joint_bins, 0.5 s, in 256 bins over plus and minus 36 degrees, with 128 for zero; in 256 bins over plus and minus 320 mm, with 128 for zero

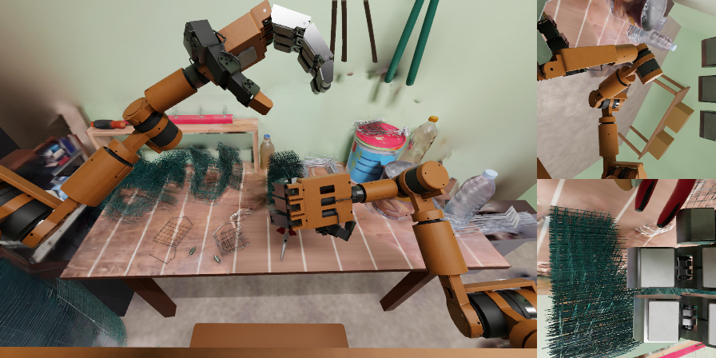R joints 136 -80 -102 -77 -69 -92 66, 485 -70 125, 69 10 -72, -43 -74 -52, 16, tips -134 -55 129, -148 -103 118, -85 -98 114, -65 -124 101. L joints -153 -75 -44 78 -147 -29 -136, 457 -19 473, -63 -37 -69, 66 -72 -22, 91, tips -131 47 138, -183 151 124, -159 180 123, -130 203 111. Torso joints 390. Base. Head 0 43. Camera 84 2 627, 73 0 -68, 0 -100 0

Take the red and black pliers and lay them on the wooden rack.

150 129 173 96 138 77 33 32 128 128 128 128 128 128 128 128 128 128 128 128 128 128 128 128 128 128 128 189 128 128 128 128 128 128 128 128 128 128 128 128 128 128 128 128 128 128
